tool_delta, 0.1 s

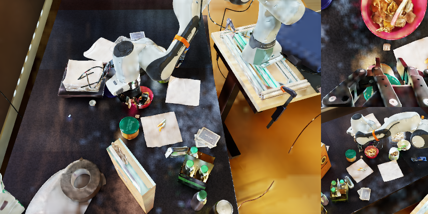R -111 918 603, 1 100 0, 98 -1 -18, 34. Camera 1016, 1 84 54, 100 -1 0

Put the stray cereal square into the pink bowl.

R503504531500500500501
